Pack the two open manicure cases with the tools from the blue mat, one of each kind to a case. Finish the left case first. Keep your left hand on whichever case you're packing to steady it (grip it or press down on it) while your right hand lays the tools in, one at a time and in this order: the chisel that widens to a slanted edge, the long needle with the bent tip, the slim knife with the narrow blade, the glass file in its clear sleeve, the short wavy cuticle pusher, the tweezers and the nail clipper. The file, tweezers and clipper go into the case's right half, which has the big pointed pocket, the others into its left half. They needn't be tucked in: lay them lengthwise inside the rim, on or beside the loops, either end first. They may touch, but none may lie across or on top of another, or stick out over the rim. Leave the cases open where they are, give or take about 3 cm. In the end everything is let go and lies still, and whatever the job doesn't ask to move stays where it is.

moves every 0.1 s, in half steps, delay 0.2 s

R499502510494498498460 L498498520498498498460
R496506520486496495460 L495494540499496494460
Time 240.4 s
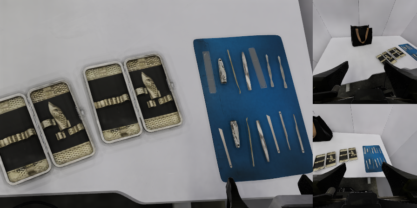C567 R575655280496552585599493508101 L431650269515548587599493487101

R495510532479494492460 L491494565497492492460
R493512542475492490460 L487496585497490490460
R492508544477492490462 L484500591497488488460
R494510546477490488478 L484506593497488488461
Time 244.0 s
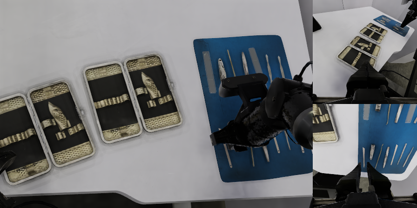C567 R583702307500600500597500526016 L485698293555564553576487436000

L505518488
L505520488502504502500
L505516488
L505510490
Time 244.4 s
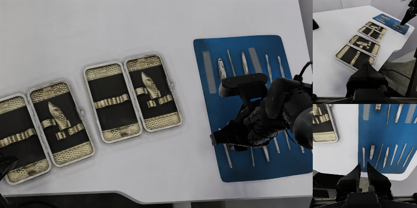C567 R583702307500600500597500526016 L486700292556564553575488435000

L503506492
L501506494
L500504496
L500504496
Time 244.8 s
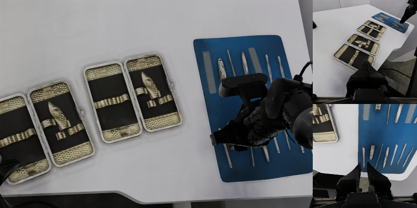C567 R583702307500600500597500526016 L487701291556564552575489434000

L500504496
L500504496
hold
hold
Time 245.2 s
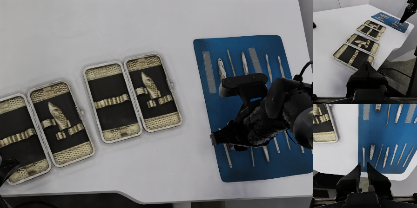C567 R583702307500600500597500526016 L487701291556564552574489434000

hold
hold
R498516504 L500516498
R498534506 L500532496500502500500
R498546506 L500538496
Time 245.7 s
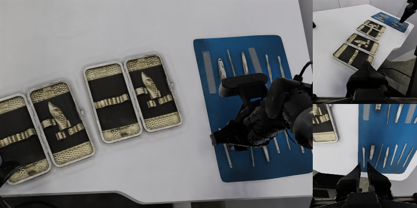C567 R583703307500600500597500526016 L487702291556564552574489434000

R496552498 L504534496
R497548494 L504526500
R497544492 L502520502
R497528492 L500516502
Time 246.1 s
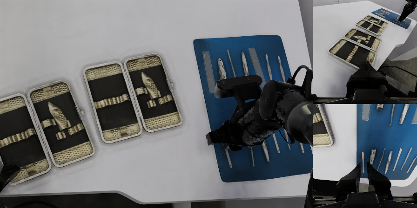C567 R583709308500600501597500526016 L487708290556565552574489434000

R497516492 L500516502
R497510492 L498514502
R497510492 L496516502
R497510492 L494520499
